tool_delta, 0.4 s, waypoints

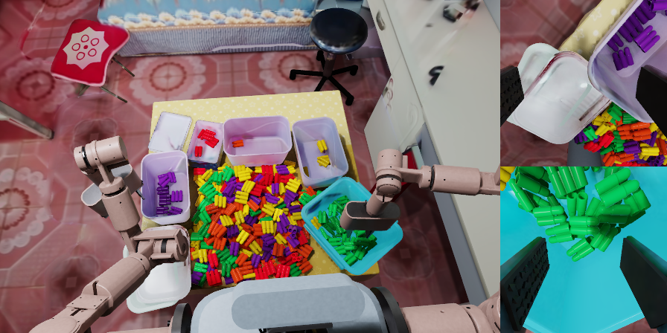R 330 1151 329, 1 100 -7, 100 -1 -3, 53. L -386 1069 395, 2 100 1, 68 -2 73, 82. Camera 1297, -1 90 44, 100 1 0

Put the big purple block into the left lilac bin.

R503498454500501501499 L500500500500500500500
